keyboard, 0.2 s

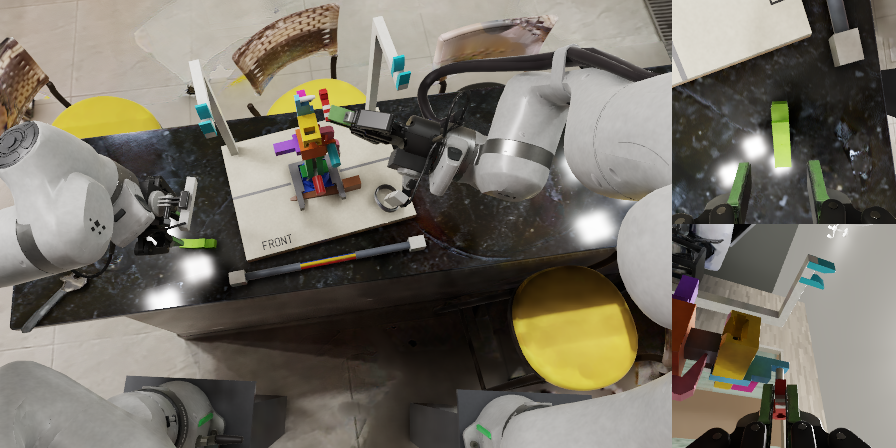R -6 659 408, -95 -17 25, 8 -94 -33, 7. L -299 814 268, 24 97 1, -3 2 -100, 38. Camera 917, -1 95 32, 100 1 0

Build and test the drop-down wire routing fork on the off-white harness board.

R> x7 L> f9
